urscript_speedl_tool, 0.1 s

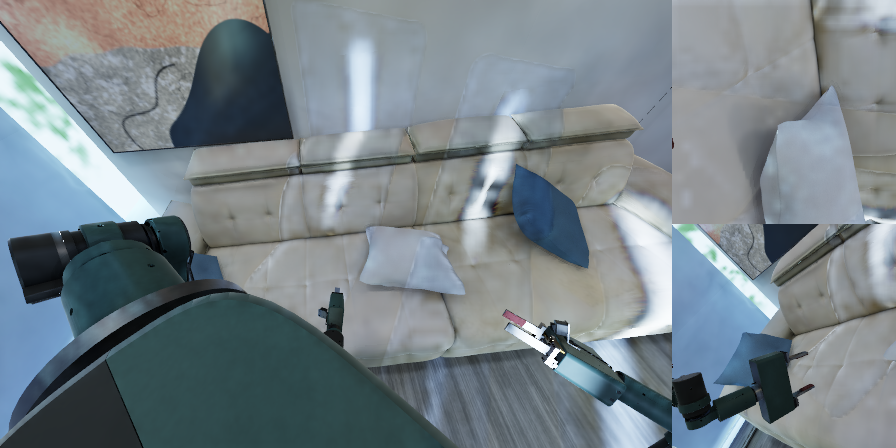R 348 535 174, -74 4 67, 52 68 52, 85. L -51 789 338, 0 56 83, 14 -82 56, 85. Base. Head 40 49. Camera 1015, -5 74 67, 100 6 0

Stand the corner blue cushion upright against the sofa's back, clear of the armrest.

speedl(in_tool([0.000, 0.000, 0.000, 0.00, 0.00, 0.00]), a=5) # right
rq_move(1) # right
speedl(in_tool([0.000, 0.000, 0.000, 0.00, 0.00, 0.00]), a=5) # left
rq_move(1) # left
set_base([-0.032, 0.035, 0.03])
set_head([0.00, 0.00])
